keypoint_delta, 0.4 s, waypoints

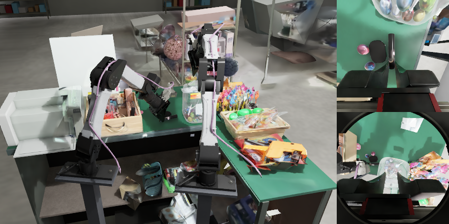R 140 529 1306, -25 77 59, 92 1 38, 37. L -31 753 1241, 57 77 27, 44 -1 -90, 17. Camera 771, 0 50 87, 100 0 0

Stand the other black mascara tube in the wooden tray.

R500500500504501500496500497 L509470478485501532496501498
